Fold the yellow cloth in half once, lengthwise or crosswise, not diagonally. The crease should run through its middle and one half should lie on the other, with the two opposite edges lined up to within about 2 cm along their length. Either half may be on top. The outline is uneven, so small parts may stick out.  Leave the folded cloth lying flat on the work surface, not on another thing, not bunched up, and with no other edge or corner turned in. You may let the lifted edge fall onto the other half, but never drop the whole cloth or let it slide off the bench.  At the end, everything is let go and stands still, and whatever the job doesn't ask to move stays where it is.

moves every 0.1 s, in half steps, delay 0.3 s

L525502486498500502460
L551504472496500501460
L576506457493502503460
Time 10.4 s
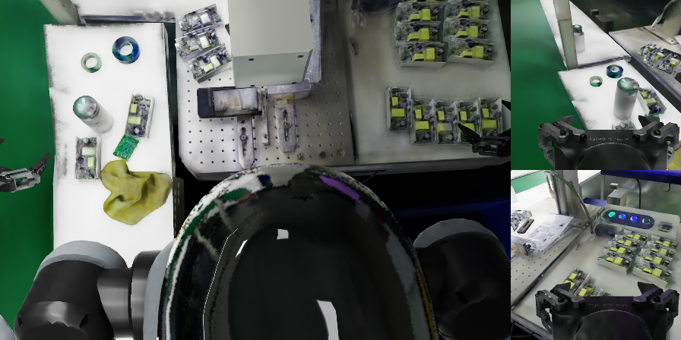C579 R611726328463556574590501543102e596693195 L382725313525562575595500468102e417693183

L588508453493502503461e557450434
L595512450493502503473e560436430
L598518447491504505485
L597520450493504503500
L597520452493502503500e563420445
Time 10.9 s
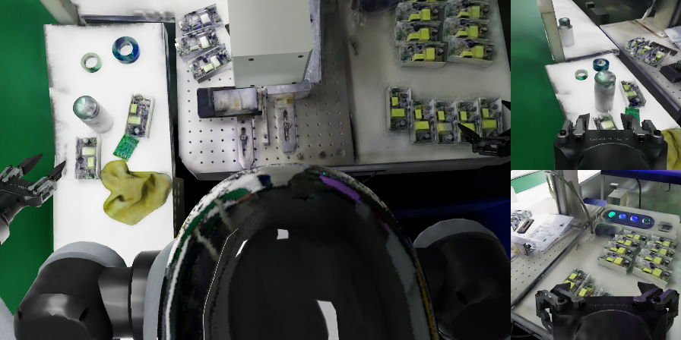C579 R611726328463556574590501543102e596693195 L396727304523565572595501469044e428687174

L595524450493502503500e553404446
L598528447491504503500
L595532448494502501500
L597532452494502501500e510380463
L584534453492502501500e490394472
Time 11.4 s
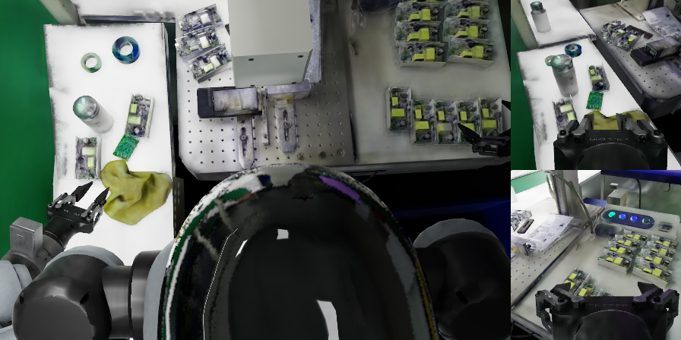C579 R611726328463556574590501543102e596693195 L419734291522571567594502467036e443668160

L575528461494504499500
L550520476
L533514483498500500500e470458495
L516508490e464470496
L511502494
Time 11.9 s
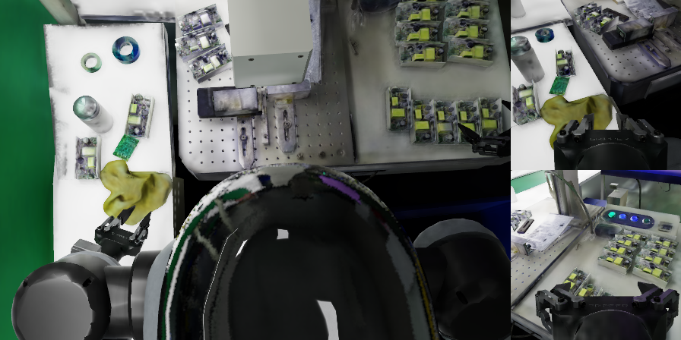C579 R611726328463556574590501543102e596693195 L439742281521575563594503465036e448647154

hold
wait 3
L505520521
L510538540
L513548547e430570517
L512550540e422558522
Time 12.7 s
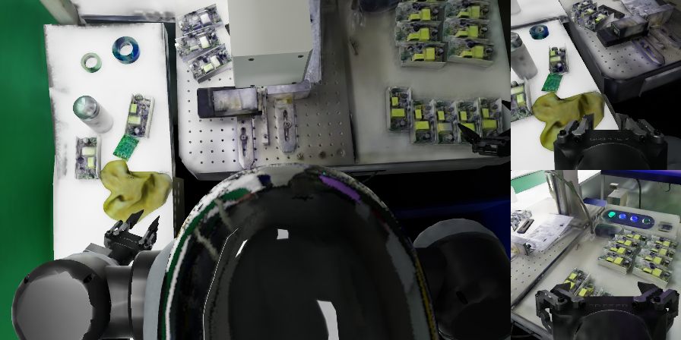C579 R611726328463556574590501543102e596693195 L442744280521575562594502465036e444644154

L512554528
L510554528
L505548519e450538522
L504540513e442522521
L504530503
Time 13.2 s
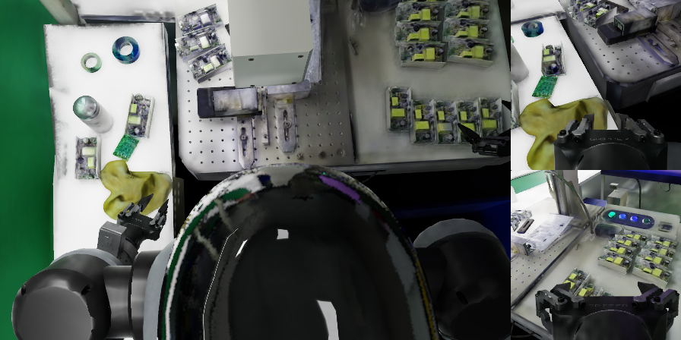C579 R611726328463556574590501543102e596693195 L444755290521575563594503465036e432659158

L504520503
L500510502500498500465e481502507
L500506500500498500465e481498505
L503504496498500500476
L500502498498500500492
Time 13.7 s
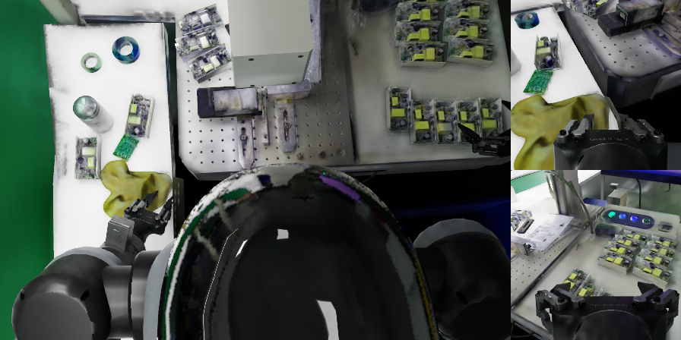C579 R611726328463556574590501543102e596693195 L445762293521575563594502466030e425665162

L500502498500500500492
L500500500500500500492
L500490500
L498478500
L493460503
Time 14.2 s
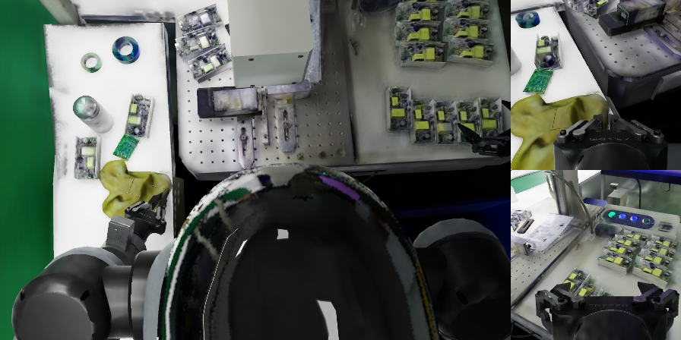C579 R611726328463556574590501543102e596693195 L445762293521575563594502466010e422664162

L487452504e472468498
L491468505e473478502
L495488503
hold
hold
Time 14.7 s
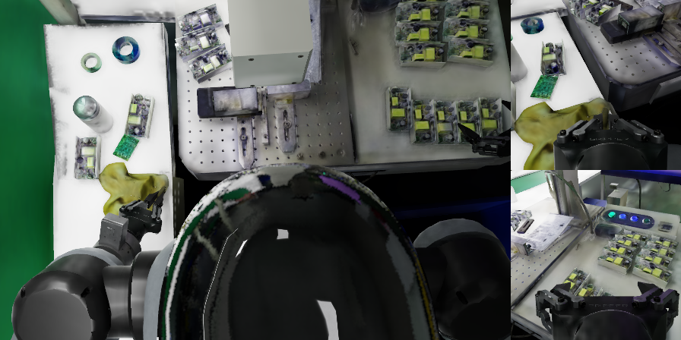C579 R611726328463556574590501543102e596693195 L444756293521575562594502466010e420661161

hold
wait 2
L485476504
L473454506
L455446513
L445450518
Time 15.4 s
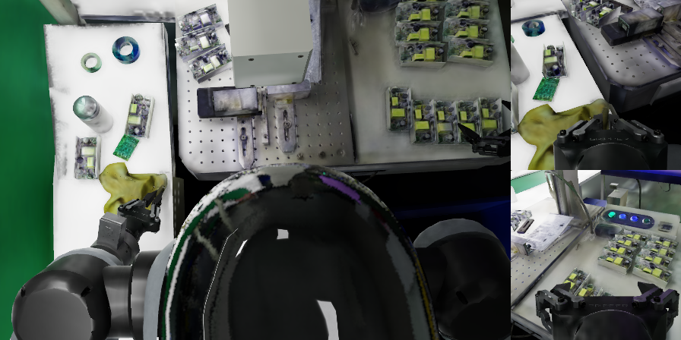C579 R611726328463556574590501543102e596693195 L443754293521576562594502467010e419659162

L432466520498502489492e453492517
L430478519493502479492e435502528
L425498516490500474492
L435506516489500468492
L442516511487500466492
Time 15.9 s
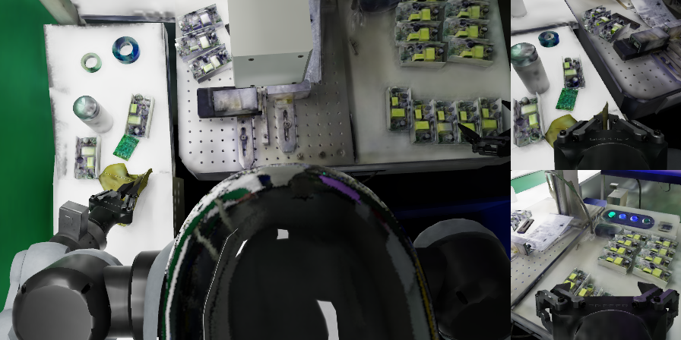C579 R611726328463556574590501543102e596693195 L432743296527575561594494466009e412656163

L442522509487498468492e418498556
L450526506485498465492e416488560
L455530503485500465492
L461532504485498465492
L465532505485498465492
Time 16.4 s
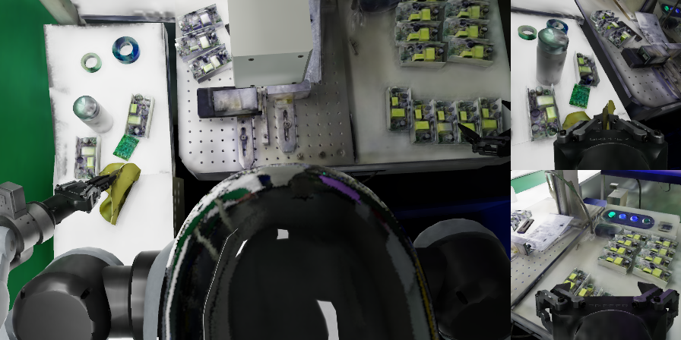C579 R611726328463556574590501543102e596693195 L419744300550569553587463467009e395659175

L471528504487498468492e438492571
L473526504488498472492e442486570
L483520495492500487492
L488512496
hold
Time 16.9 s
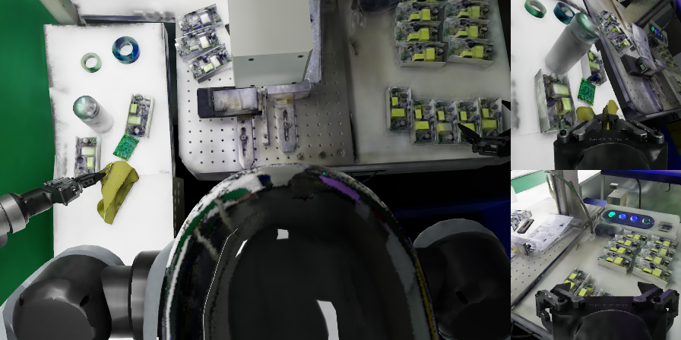C579 R611726328463556574590501543102e596693195 L413749302568556547572436472009e380660190

hold
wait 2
L502500500500500500526
L500500500500500500526
L500500500500500500522
L500500500500500500507
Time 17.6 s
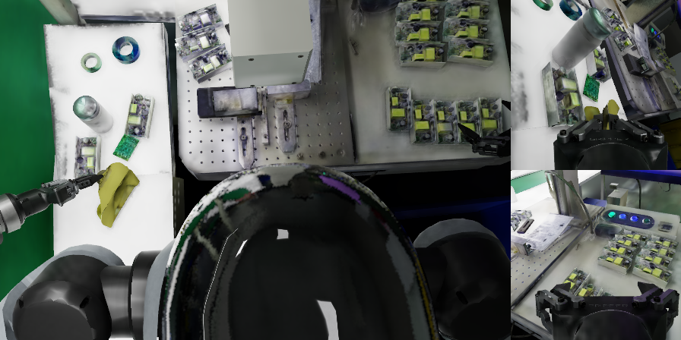C579 R611726328463556574590501543102e596693195 L411751302571554545568431474011e377659195

hold
hold
hold
hold
L491490493
